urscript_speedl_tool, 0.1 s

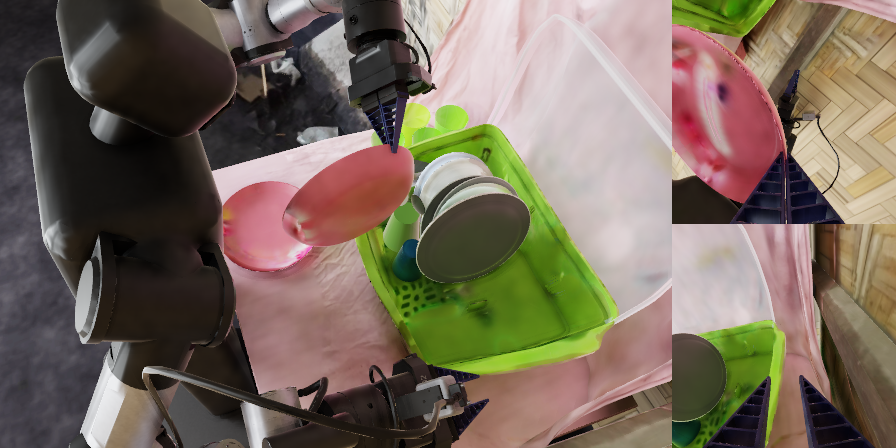R 190 728 165, 90 29 32, 29 15 -94, 31. L 81 601 476, 17 41 -89, 69 -70 -19, 3. Camera 1026, 0 86 50, 100 0 0

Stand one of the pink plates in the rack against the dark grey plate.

speedl(in_tool([0.000, 0.000, 0.000, 0.00, 0.00, 0.00]), a=5) # right
rq_move(180) # right
speedl(in_tool([0.065, 0.099, 0.103, -0.39, 0.16, 1.29]), a=5) # left
rq_move(255) # left
